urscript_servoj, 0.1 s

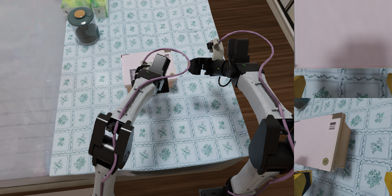R joints -5 104 83 -27 -32 4, 484 -186 181, 61 47 -63, 22 -87 -43, 94. L joints -30 123 102 -47 -15 -30, 457 19 92, 44 4 -90, 5 -100 -2, 94. Camera 15 55 874, 45 -2 -89, -10 -99 -2
servoj([-0.0887, 1.8178, 1.4446, -0.4639, -0.5512, 0.0669]) # right
rq_move(1) # right
servoj([-0.5183, 2.1471, 1.7861, -0.8219, -0.2559, -0.5174]) # left
rq_move(1) # left

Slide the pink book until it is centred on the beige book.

rq_move(0) # right
servoj([-0.5744, 1.9813, 1.7373, -0.9333, -0.2725, -0.5687]) # left
